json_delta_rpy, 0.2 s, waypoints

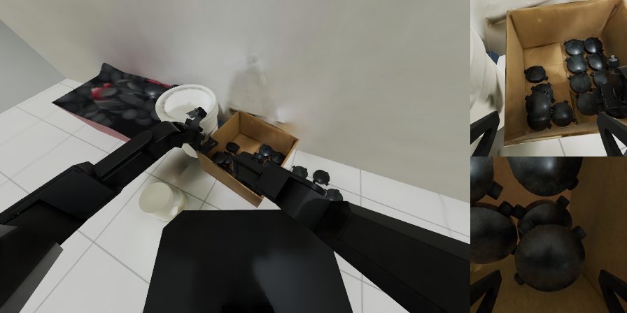R 451 -55 134, -31 -18 -94, -58 -74 33, 99. L 568 141 372, 50 -50 -70, -72 -70 -1, 99. Base. Camera 220 25 797, 51 1 -86, -1 -100 -1

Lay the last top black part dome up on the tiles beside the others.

{"right": {"position": {"x": -1.3, "y": -0.4, "z": -0.9}, "rotation": {"roll": 0.0, "pitch": 0.2, "yaw": -0.1}, "grip": 1.00}, "left": {"position": {"x": 0.1, "y": 0.1, "z": 0.0}, "grip": 1.00}}
